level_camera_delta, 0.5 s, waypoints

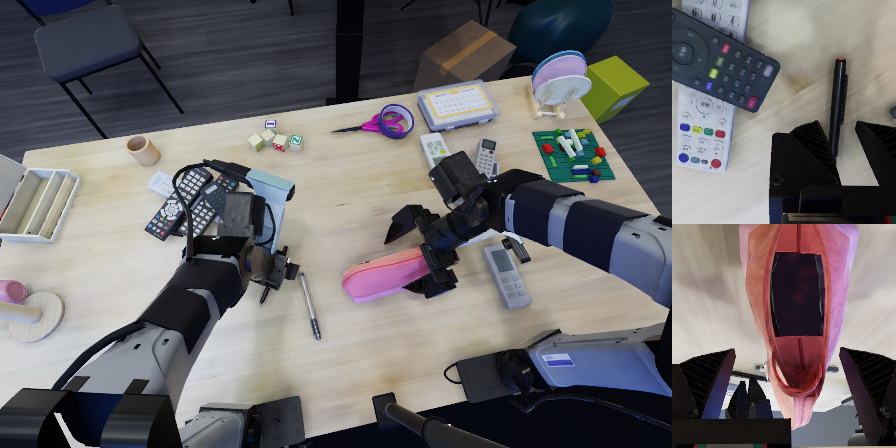R 132 610 191, -48 86 -14, 31 2 -95, 96. L -128 635 191, 8 96 25, 94 1 -34, 37. Camera 661, 0 91 41, 100 0 0

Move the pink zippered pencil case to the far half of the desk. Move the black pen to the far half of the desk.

R504507496496499498501 L499510492495500500499
